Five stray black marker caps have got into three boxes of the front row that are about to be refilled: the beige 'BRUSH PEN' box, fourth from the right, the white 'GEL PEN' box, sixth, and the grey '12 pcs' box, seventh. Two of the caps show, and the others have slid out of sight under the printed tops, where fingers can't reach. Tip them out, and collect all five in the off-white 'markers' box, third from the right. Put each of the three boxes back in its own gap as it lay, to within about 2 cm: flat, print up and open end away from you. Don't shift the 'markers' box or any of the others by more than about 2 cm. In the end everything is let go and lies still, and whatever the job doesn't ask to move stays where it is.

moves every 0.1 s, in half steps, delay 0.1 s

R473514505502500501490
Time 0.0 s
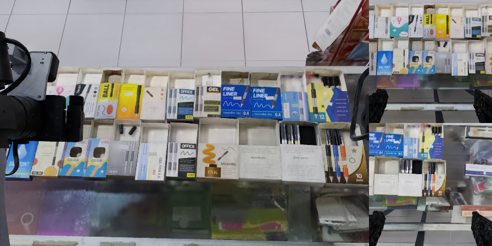C562 R573636320502589545600498498094 L435634323503588548600500493094

R448528511504500500490
R429534514506500501495
R430524517513506500500
R437518521518512500500
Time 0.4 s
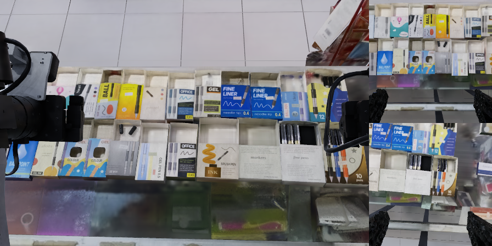C562 R563644321499591542600499504085 L435634323503588548600500493094

R440518522520514501500
R440522524520514501500
R440522527520514501500
R440522527520514501500
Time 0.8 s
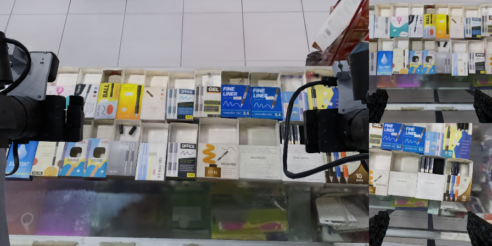C562 R551651323500589545600498505085 L435634323503588548600500493094

R442522528520516501500
R441524529521516503500
R443526530519516502500
R442532532519514502500
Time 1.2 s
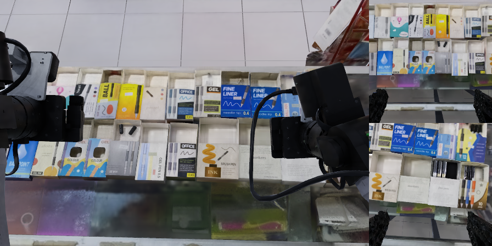C562 R540657325500587549600497504085 L435634323503588548600500493094

R440536533517514502500
R440542533514514502500
R438544532514512502500
R437544534516512503500
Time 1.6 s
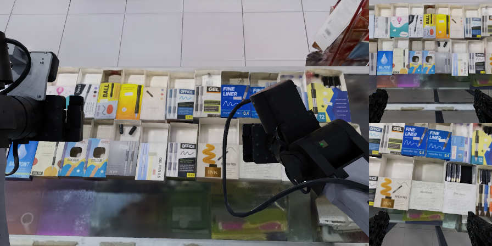C562 R529665327501585553600497504085 L435634323503588548600500493094

R438542532516512503500
R438542532516512503500
R438544532516512503500
R439546530516512503500
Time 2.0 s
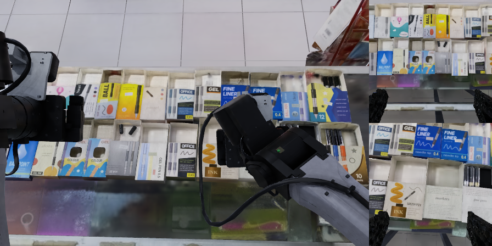C562 R518673329501583556600497503085 L435634323503588548600500493094

R439548530514510502500
R440548529514510502500
R442544528514510502500
R460532523514510502500
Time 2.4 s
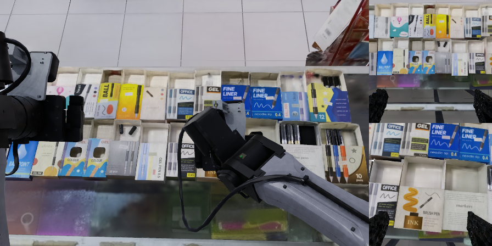C562 R508682332501581559600497503085 L435634323503588548600500493094

R468526520513510502500
R473520518513510502500
R474522516511508501500
R475522515509506500500
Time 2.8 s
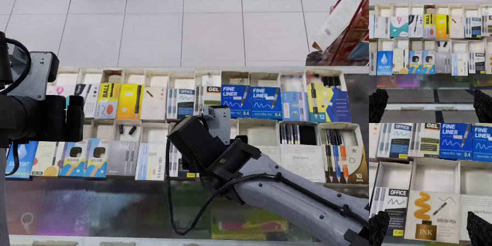C562 R502687334501579562600497501085 L435634323503588548600500493094

R480516513508506502500
R485512513506506501500
R486512511506506501500
R486512511507506499500
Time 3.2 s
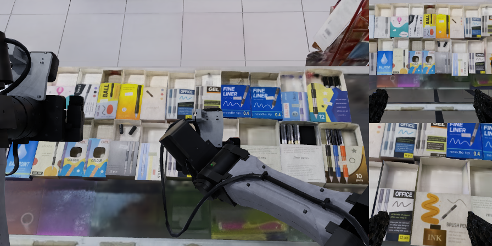C562 R499690335501578563600498501085 L435634323503588548600500493094

R484512510507506499500
R486510511507506499500
R490504511507506499500
R495498511506506501500
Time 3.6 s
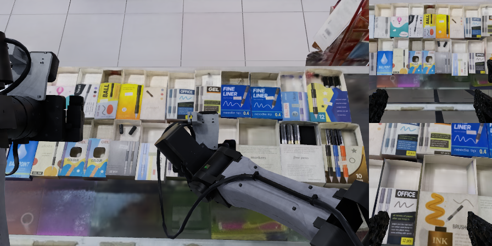C562 R497693335501577563600498501085 L435634323503588548600500493094

R497496510506506501500
R497496510504506500500
R498496508504506500500
R498496508504506500500
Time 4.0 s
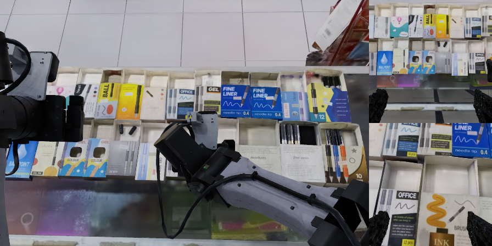C562 R496693335501577564600498501085 L435634323503588548600500493094

R497496507504506500500
R495494506
R495494506
R498494504
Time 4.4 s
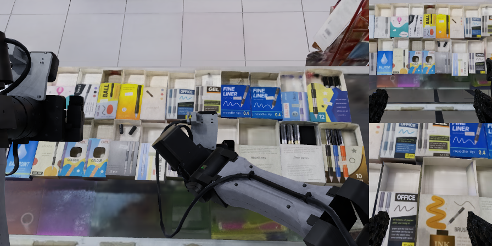C562 R496693336503576565600498498085 L435634323503588548600500493094

hold
hold
hold
R497506530507500499460
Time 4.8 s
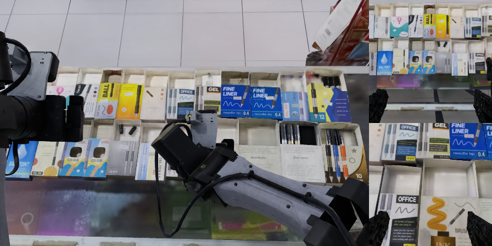C562 R496692336503575566600498498085 L435634323503588548600500493094

R495512560516500499460
R494514568519500498460
R500520569521498499477
R499518562521498499486
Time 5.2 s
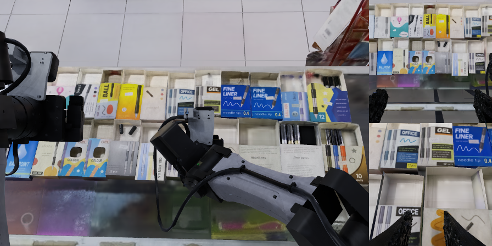C562 R495696342504572569600498497031 L435634323503588548600500493094

R498520555521498499500
R501524543517498497500
R505522531513498495500
R510522520509498495500
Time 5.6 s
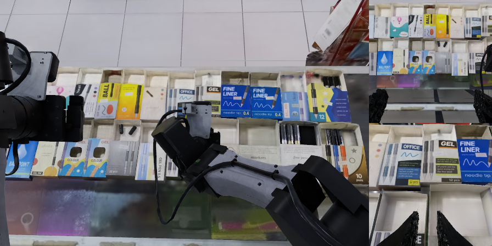C562 R493699349503566575600499496023 L435634323503588548600500493094

R513524511506498496500
R516530503503498495500
R518536500499498493500
R519536498499498493500
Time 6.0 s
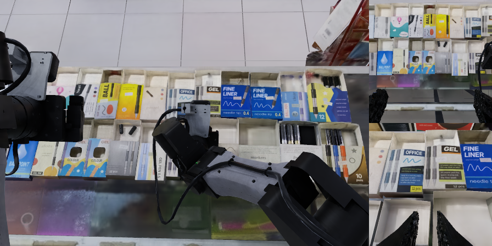C562 R492700351502563578600501497023 L435634323503588548600500493094

R519536498497498492500
R520532496496498494500
R519528498496498494500
R518522495496498494500
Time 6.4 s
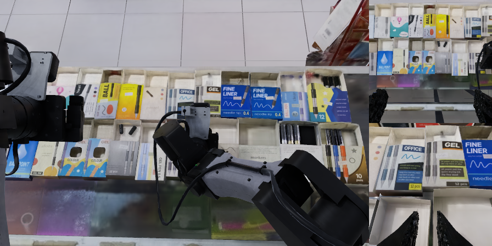C562 R492702352502562578600500497023 L435634323503588548600500493094

R518522495496498494500
R519522493496498494500
R519522493496498494500
R516520494496498494500
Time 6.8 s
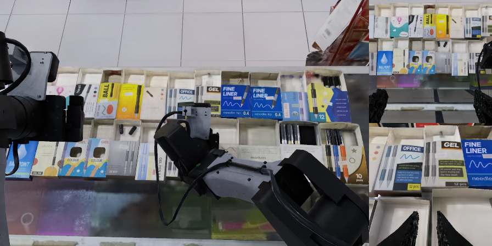C562 R493703352503562578600500497023 L435634323503588548600500493094

R507510499
hold
hold
hold
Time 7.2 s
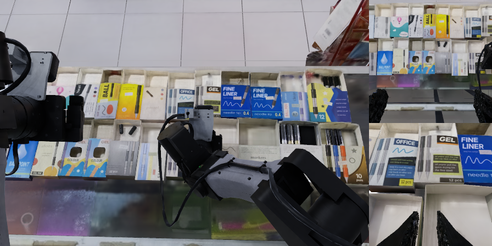C562 R495705351504563578600497497023 L435634323503588548600500493094

R498502499500500500495
R499502497500500500495
R499502497500500500490
R499502497500500500491
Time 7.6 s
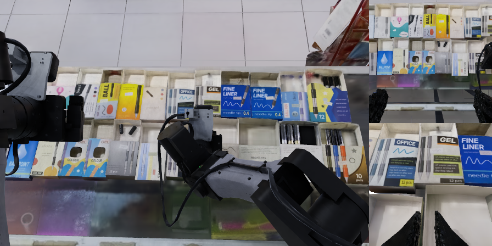C562 R495705351504563578600497497016 L435634323503588548600500493094

R498500499500500500493
hold
hold
hold
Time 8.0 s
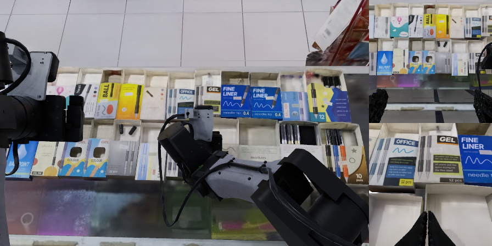C562 R495705351504563578600497497005 L435634323503588548600500493094

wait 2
R498504499
R499508502
R499514502
R499514502
R499508502499500502496
